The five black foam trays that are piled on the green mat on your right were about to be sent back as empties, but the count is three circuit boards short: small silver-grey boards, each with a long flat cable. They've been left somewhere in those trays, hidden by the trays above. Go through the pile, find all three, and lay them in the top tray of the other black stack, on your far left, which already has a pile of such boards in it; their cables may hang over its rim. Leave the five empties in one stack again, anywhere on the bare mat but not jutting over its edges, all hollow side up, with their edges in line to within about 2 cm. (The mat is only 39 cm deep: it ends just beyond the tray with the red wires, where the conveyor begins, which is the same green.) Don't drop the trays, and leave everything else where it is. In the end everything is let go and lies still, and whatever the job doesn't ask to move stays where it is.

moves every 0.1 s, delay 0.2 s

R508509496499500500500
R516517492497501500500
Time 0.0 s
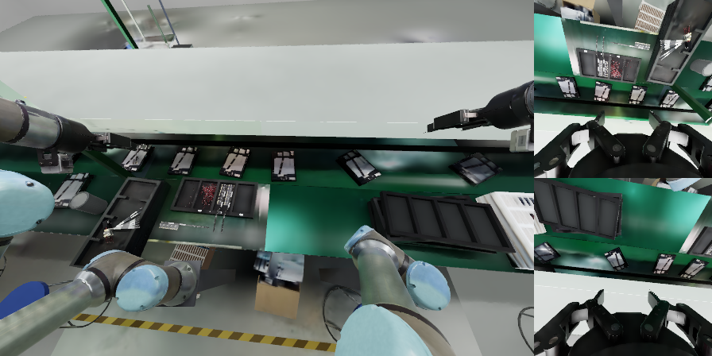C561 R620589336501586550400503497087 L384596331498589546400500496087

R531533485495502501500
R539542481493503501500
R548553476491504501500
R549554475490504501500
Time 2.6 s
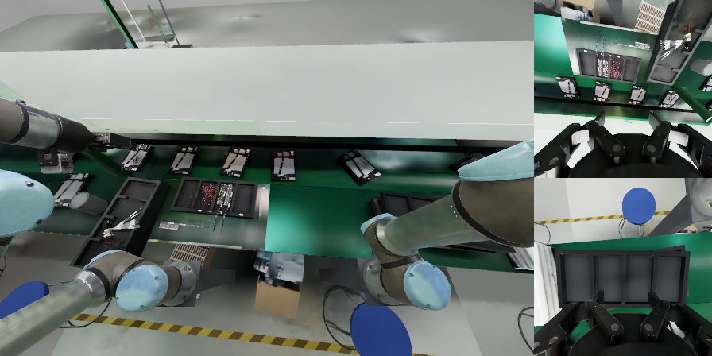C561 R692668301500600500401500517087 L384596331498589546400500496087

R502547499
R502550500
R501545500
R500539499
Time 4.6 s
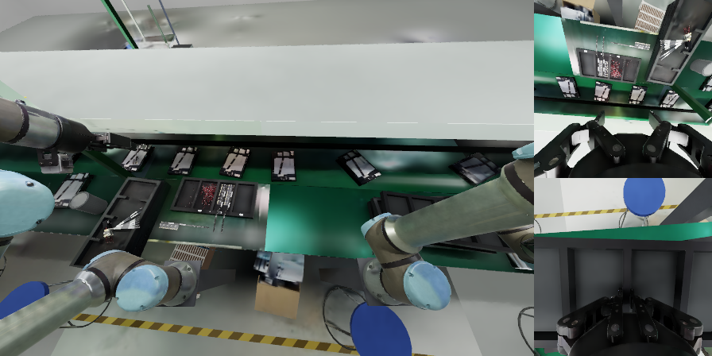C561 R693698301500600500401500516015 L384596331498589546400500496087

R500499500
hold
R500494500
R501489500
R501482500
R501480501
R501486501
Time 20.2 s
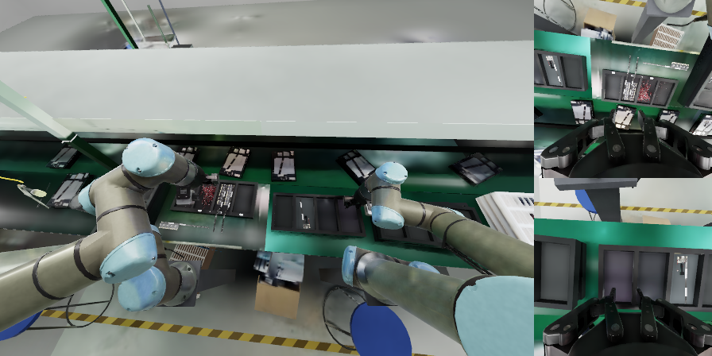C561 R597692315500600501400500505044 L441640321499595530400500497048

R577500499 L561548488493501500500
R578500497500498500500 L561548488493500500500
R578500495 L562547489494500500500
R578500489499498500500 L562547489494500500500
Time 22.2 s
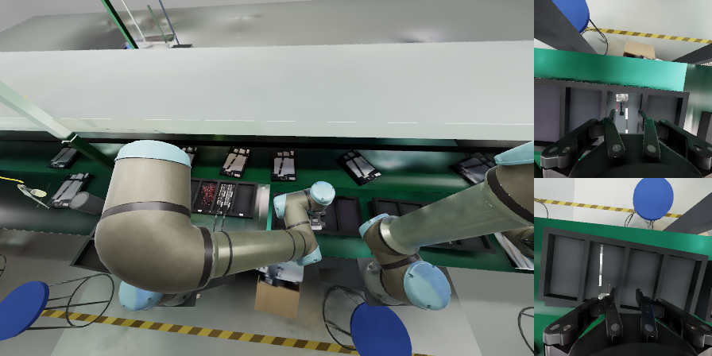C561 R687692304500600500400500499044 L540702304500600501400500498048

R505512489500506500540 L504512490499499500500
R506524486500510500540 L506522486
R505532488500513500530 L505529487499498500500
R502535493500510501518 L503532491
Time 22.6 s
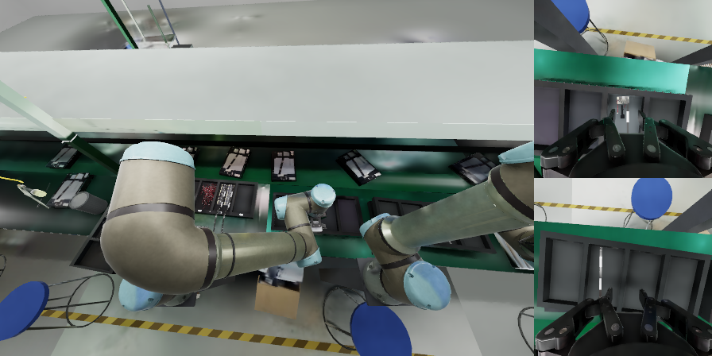C561 R688695302500600500400500504063 L541704302500600500400500498048

R501533497500505501506 L501531496
R500525500 L500524499
R500520500 L499518500
R500510500 L499509500
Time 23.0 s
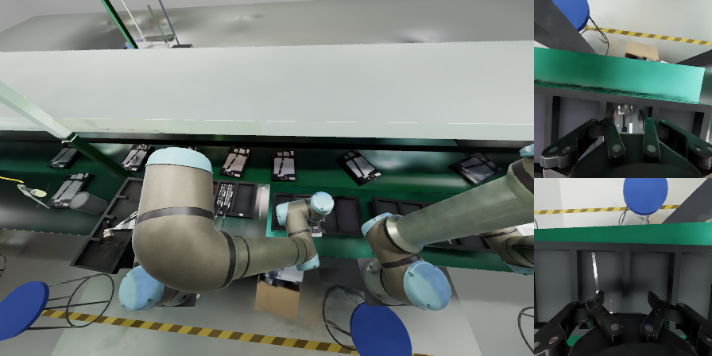C561 R689706300500600500401500514087 L542715299500600500400500496048

R500505500 L499504500
hold
hold
hold
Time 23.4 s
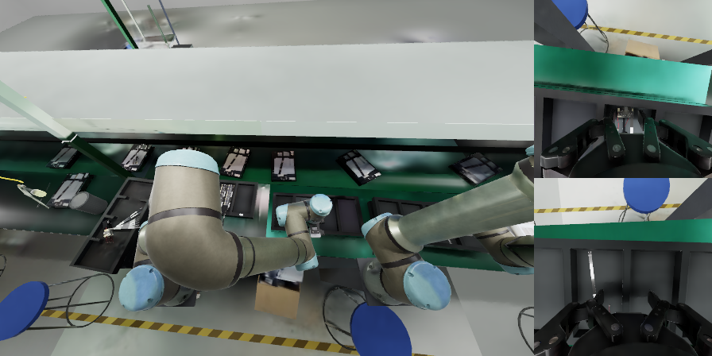C561 R689710300500600500401500514087 L542718299500600500400500496048

hold
L500501500
L500502500
L500502500
L500502500
L500502500
L500503500
L500502500
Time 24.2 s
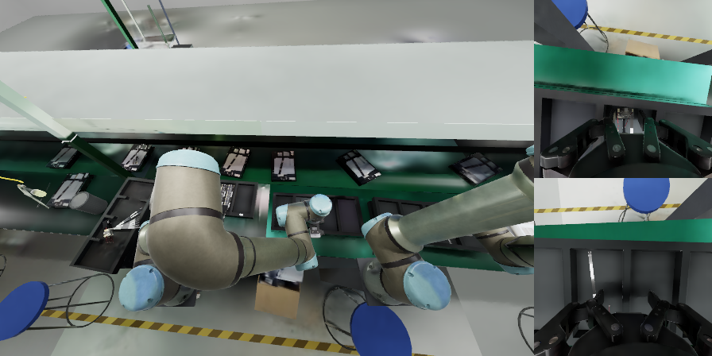C561 R689710300500600500401500514087 L542719299500600500400500496048

L500502500
L500502500
L500502500
L500502500
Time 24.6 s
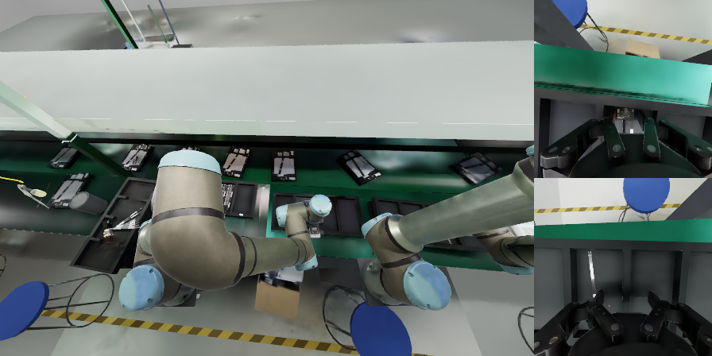C561 R689710300500600500401500514087 L542720299500600500400500496048

L500500500
hold
L499499500
L499498500
L499497500
L500497500
R500502500500500500460 L500497501500500500460
R500503500500500500460 L501498501500500500460
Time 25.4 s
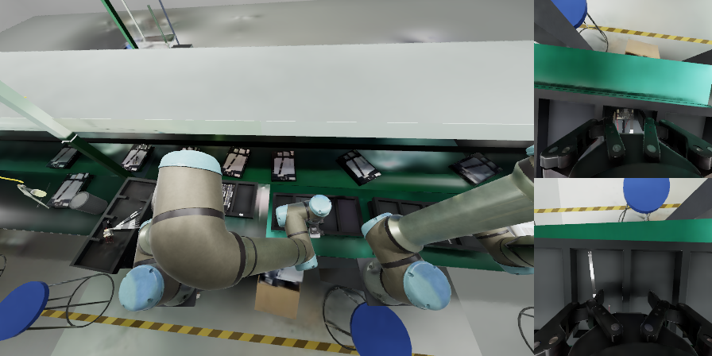C561 R689710300500600500401500514087 L542720299500600500400500496048

R499504500500500500460 L501497501500500500460
R499504500500500500460 L500498500500500500468
R499503499500500500460 L500498500500500500468
R499501500500500500460 L501498500500500500468
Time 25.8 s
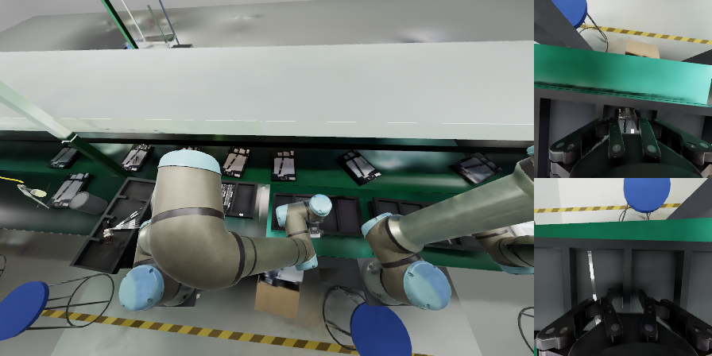C561 R689711300500600500401500514050 L542720299500600499400499496032

R499500500500500500471 L501486500
R499500500500500500485 L501475500
R499500500500500500485 L500463500
R499499500500500500485 L500461500
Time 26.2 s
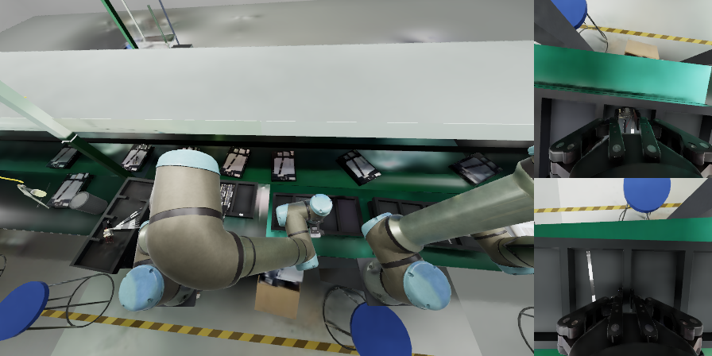C561 R689712300500600500401500514015 L542717299499600499400499496032

L501473500
L501488500
R500494500
R500489500
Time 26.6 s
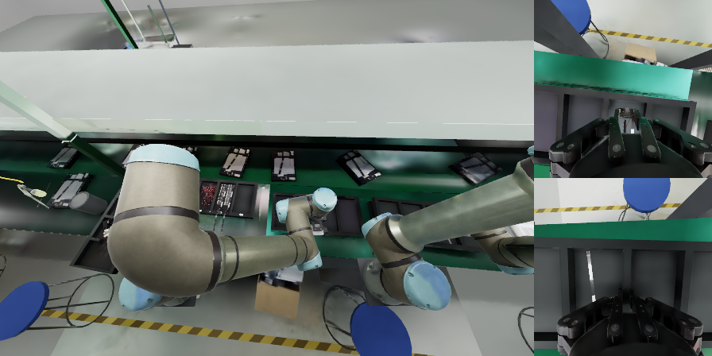C561 R689712299500600500401500514015 L542706299499600499400499496032

R501483500
R502481500
R502487500
R501494500
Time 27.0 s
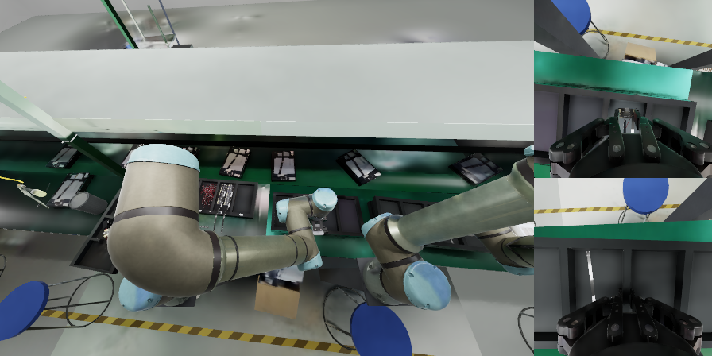C561 R689708299500600500401500514015 L542706299499600499400499496032

hold
hold
R496491501 L500489500
R492482501 L500478500
R473481504 L500458500
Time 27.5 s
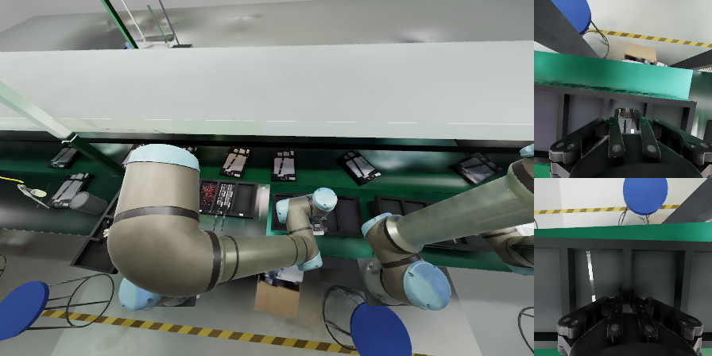C561 R689705299500600500401500514015 L542706299499600499400499496032

R457488505 L500448500
R436496508 L487437503
R428498508500499500490 L474434506
R421500509500498500490 L447451513
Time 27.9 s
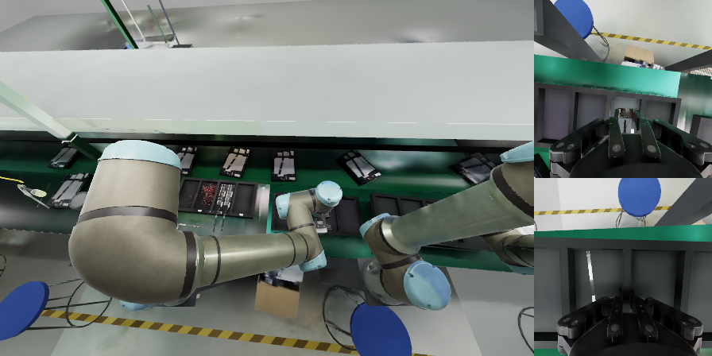C561 R678700301500600500401500514015 L541691299499600499400499496032

R420500510500497499490 L430472516
R420500510 L417489519
R420500510500498499490 L418490519
R420500509 L418491519
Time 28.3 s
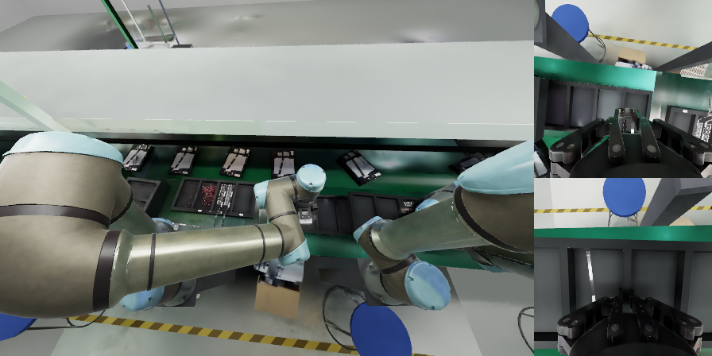C561 R649700304500600500401500511015 L522676303499600499400499496032

R419500509500498500490 L418491519
R419500509500498500490 L418492519500499499490
R419500509 L417492519
R419501509500498500490 L417492519
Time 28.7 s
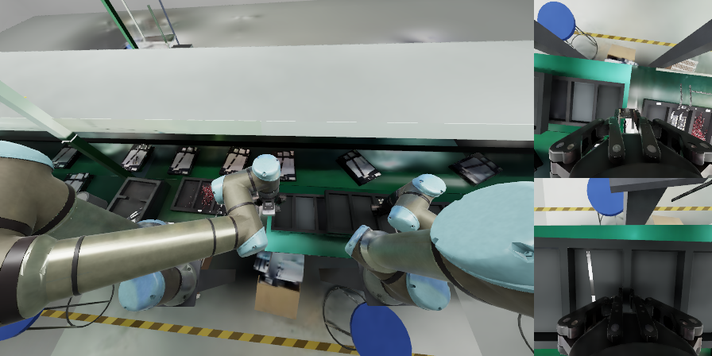C561 R620700308501600501400500509015 L492672310499600499400499496032

R420500510 L417492518
R420500510 L417492519
R420500510 L416492518
R423503509 L417492518
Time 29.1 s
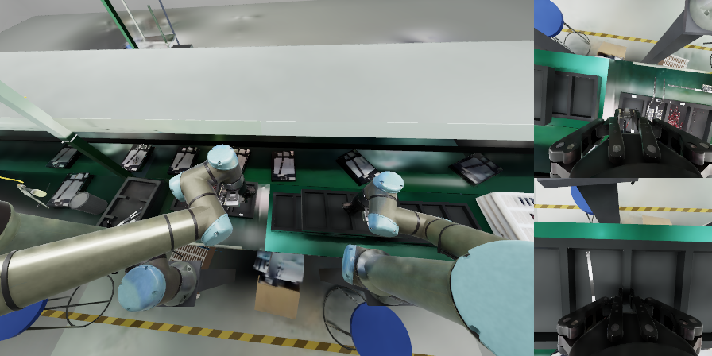C561 R590700311500600501400500507015 L462669317500600499400500496032

R426505509 L417492518
R446518507 L417493518
R464528505 L417493518500499500490
R486531501 L416493517
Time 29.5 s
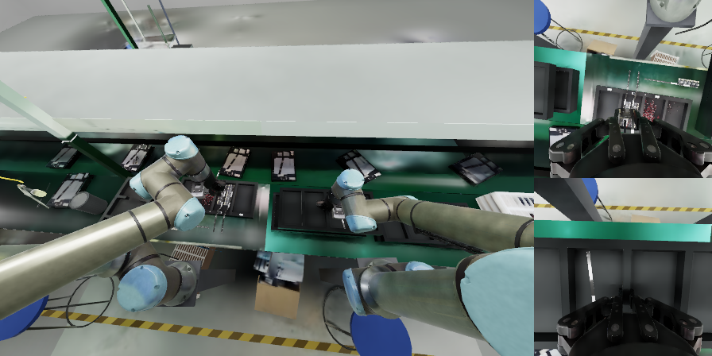C561 R563701314500600501400500507015 L432666324500600499400500496032

R494524501 L417493517
R501512500 L417495513
R501505500 L416497509
L415499506
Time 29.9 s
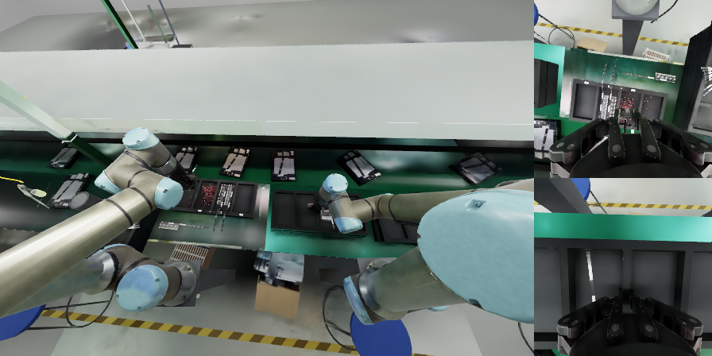C561 R557711315500600501400500507015 L402664330500600500400500495032

L415500505
L415501504
L415500504501499500490
L415500505
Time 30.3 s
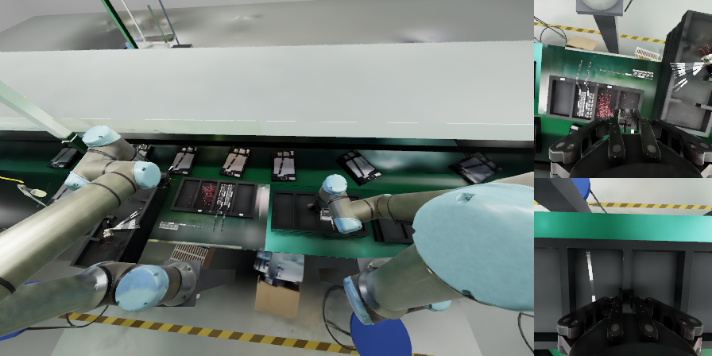C561 R557711315500600501400500507015 L371664332500600499400500495032

L415500505
L415501505
L416501504
L416505502
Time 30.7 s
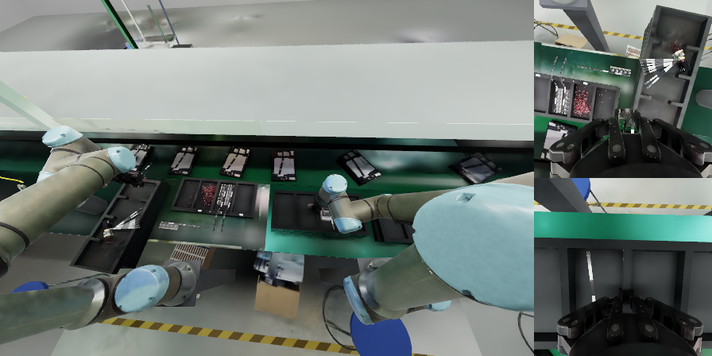C561 R557711315501600501400500507015 L340664334500600500400500494032

L417508499
L440533486
L462554474
L488571465
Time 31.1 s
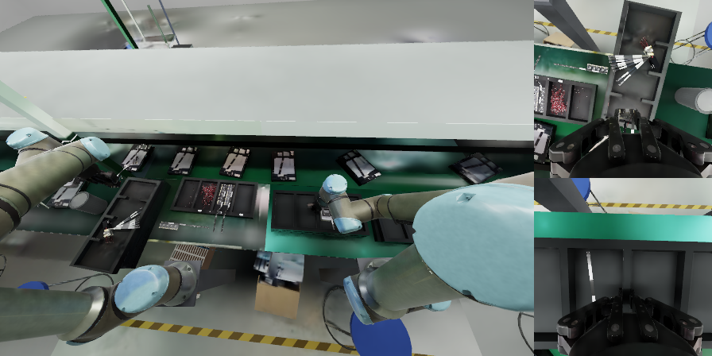C561 R557711315501600501400500507015 L310666334500600500400500494032

L496571465
L503563472
L502555478
L501540488
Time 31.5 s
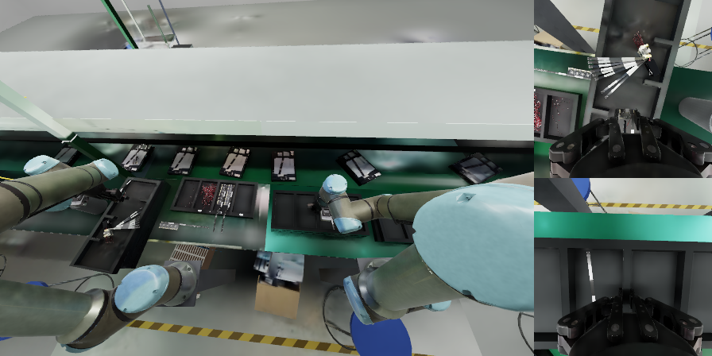C561 R557711315501600501400500507015 L304689323500600500400500494032

L501531492
L501515497
L501507498
hold
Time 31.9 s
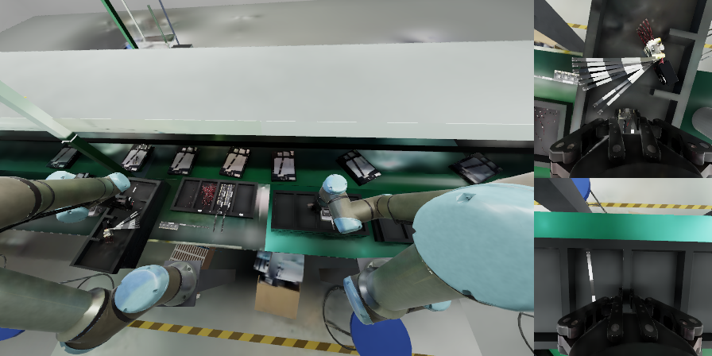C561 R557711315501600501400500507015 L305703318500600500400500494032

hold
R500500500500499500529 L500500499500500500517
R500499500500499500529 L500499499500500500517
R500487500500500500529 L500487499500500500517
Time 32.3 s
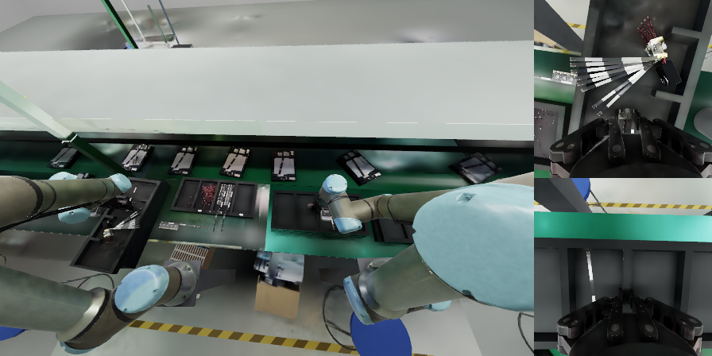C561 R557711315501600501400500507015 L305704318500600500400500494032

R501474500500500500518 L500474500500500500509
R521464501500500500507 L513459503
R542463501 L526452505
R566476500 L552462507
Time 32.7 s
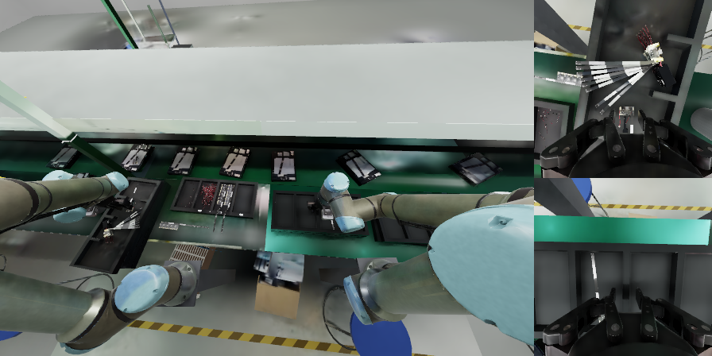C561 R558705315501600500400501507044 L305699318500600500400500494048

R575488500500501500500 L566476508
R581499500 L577491510
R581499501 L577494511
R581500500500501501500 L578497510
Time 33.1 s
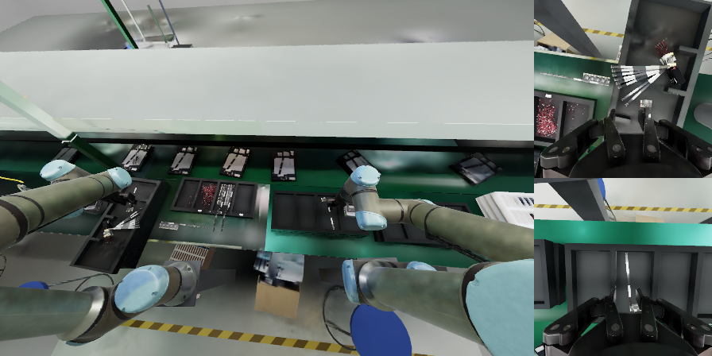C561 R581698315501600500400501507044 L324687320500600500400500494048

R581500500 L578497510
R581500499500502500500 L578497510
R580501499 L578498510
R581501495500502500500 L578498510
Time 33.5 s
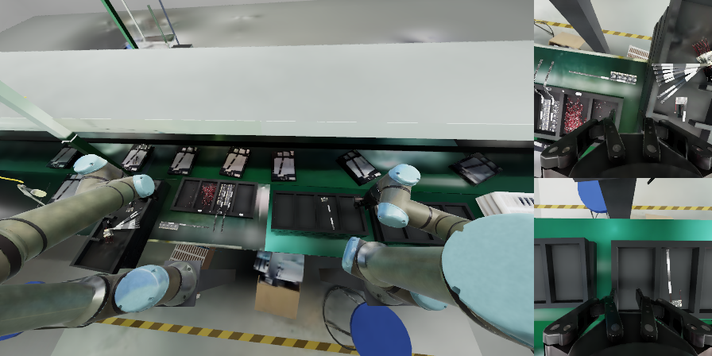C561 R610697315500600500400500509044 L352686324500600500400500494048

R581501492 L578498510
R581502486 L578498509
R579503483500501500500 L578498509
R579503479 L578499507
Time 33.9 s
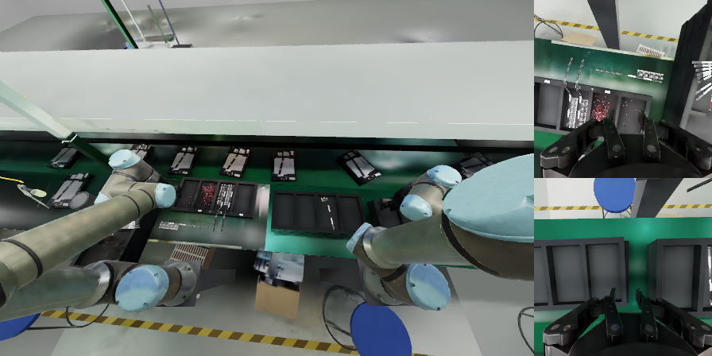C561 R640698313500600500401500511044 L380685328500600500400500494048

R578503478 L578500505500501500500
R575503478500501500500 L579502503
R571504479 L579503502
R556503484 L579505500
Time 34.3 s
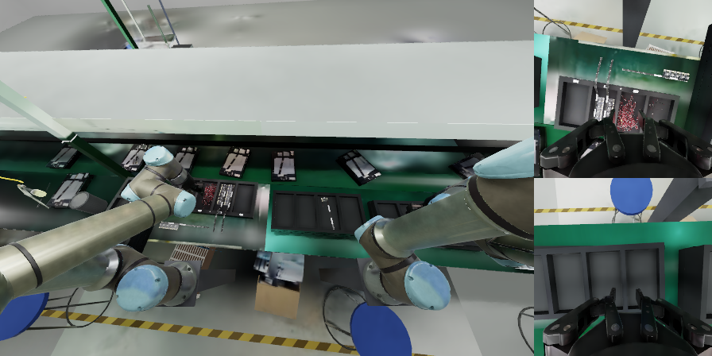C561 R668698306500600500401500512044 L409685330500600500400500494048

R543503488 L578505499
R521501494 L579506498
R509501498 L579505498
L579506498
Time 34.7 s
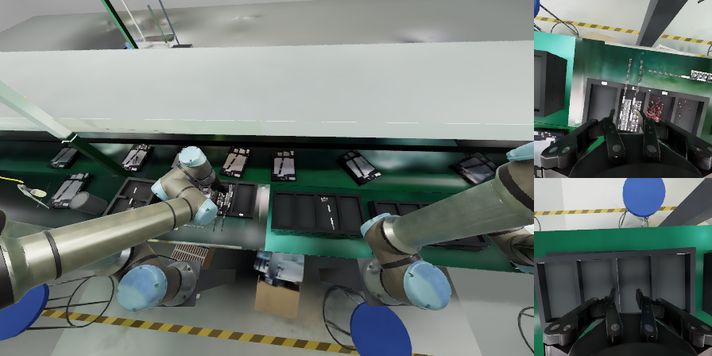C561 R688699300501600500401501513044 L437687330500600500400500495048

L579505498500501500500
L579506498
L580506498
L578506497
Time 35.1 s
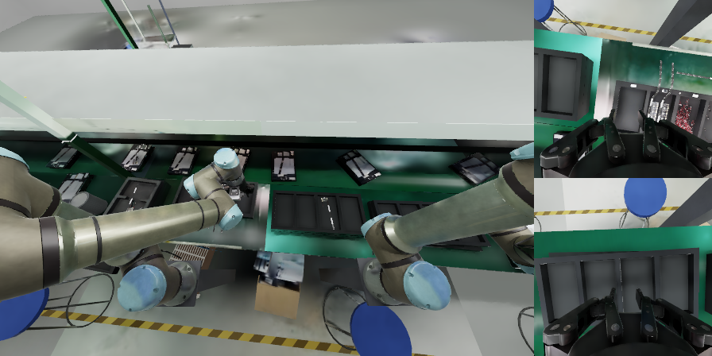C561 R689699300500600500401500513044 L466689329500600500400500495048

L579506497
L579506497
L579506498
L578506498
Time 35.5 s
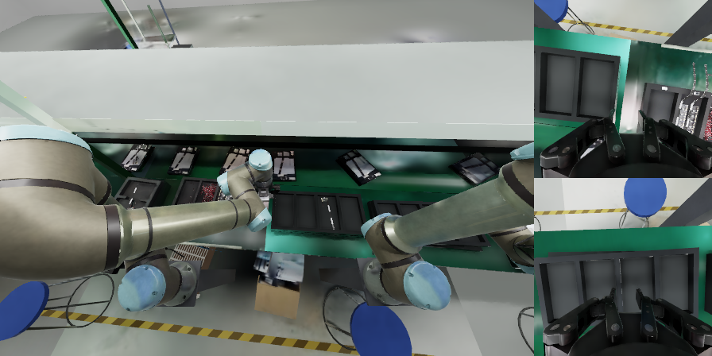C561 R689700300500600500401500513044 L494691329500600500400500495048

L578506497500501500500
L578507498
L579507498
L578509501
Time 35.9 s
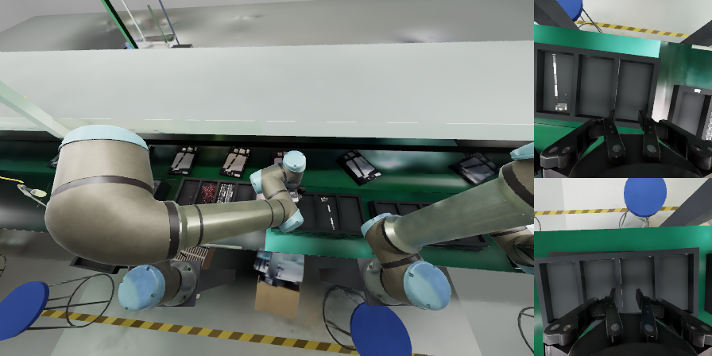C561 R689700300500600500401500513044 L523693328500600500400500496048

L578510503
L574512506
L569513508
L554511507
